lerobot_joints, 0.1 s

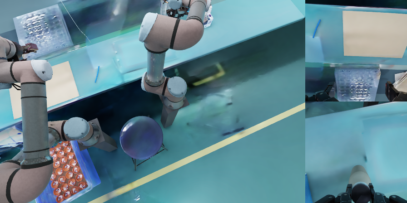R joints 50 -84 107 -113 -90 -27, 469 -520 920, 0 0 -100, 22 98 0, 31. L joints 72 -126 111 -102 -81 -15, 375 360 1177, 48 1 -88, 0 100 1, 88. Camera -340 4 1962, 30 -13 -95, -40 -92 0
{"right_j1.pos": 50.0, "right_j2.pos": -84.3, "right_j3.pos": 107.4, "right_j4.pos": -112.5, "right_j5.pos": -90.1, "right_j6.pos": -26.7, "right_grip.pos": 35, "left_j1.pos": 72.0, "left_j2.pos": -126.2, "left_j3.pos": 111.1, "left_j4.pos": -102.0, "left_j5.pos": -80.9, "left_j6.pos": -15.5, "left_grip.pos": 100}

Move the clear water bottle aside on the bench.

{"right_j1.pos": 50.1, "right_j2.pos": -83.3, "right_j3.pos": 108.6, "right_j4.pos": -114.5, "right_j5.pos": -90.1, "right_j6.pos": -26.7, "right_grip.pos": 0, "left_j1.pos": 72.0, "left_j2.pos": -126.2, "left_j3.pos": 111.1, "left_j4.pos": -102.0, "left_j5.pos": -80.9, "left_j6.pos": -15.5, "left_grip.pos": 100}
